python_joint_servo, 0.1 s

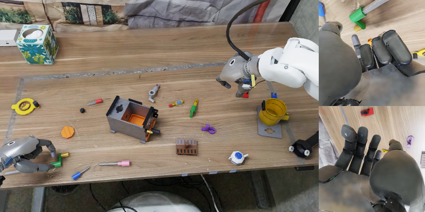R joints -37 -74 -16 -122 -33 20 57, 503 -274 210, -12 5 -99, 89 44 -9, 30, tips -72 143 235, -73 183 232, -92 134 186, -105 129 162, -107 127 139. L joints 96 64 -11 -102 8 -21 -8, 361 311 61, -7 -37 -93, 99 6 -9, 26, tips -71 143 219, -69 180 219, -36 153 135, -15 154 131, 1 157 123. Camera 23 -17 876, 55 -3 -84, -5 -100 0
right.servo_j([-0.653, -1.292, -0.276, -2.129, -0.578, 0.344, 0.997])
right.gripper.move(0.030)
right.move_thumb(-0.072, 0.143, 0.235)
right.move_index(-0.073, 0.183, 0.232)
right.move_middle(-0.092, 0.134, 0.186)
right.move_ring(-0.105, 0.129, 0.162)
right.move_little(-0.107, 0.127, 0.139)
left.servo_j([1.667, 1.120, -0.185, -1.783, 0.148, -0.366, -0.140])
left.gripper.move(0.026)
left.move_thumb(-0.071, 0.143, 0.219)
left.move_index(-0.069, 0.180, 0.219)
left.move_middle(-0.036, 0.153, 0.135)
left.move_ring(-0.015, 0.154, 0.131)
left.move_little(0.001, 0.157, 0.123)

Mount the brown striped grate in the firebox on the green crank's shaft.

right.gripper.move(0.033)
right.move_index(-0.074, 0.183, 0.232)
left.servo_j([1.691, 1.108, -0.215, -1.758, 0.145, -0.378, -0.127])
left.gripper.move(0.029)
left.move_thumb(-0.070, 0.144, 0.219)
left.move_index(-0.069, 0.179, 0.219)
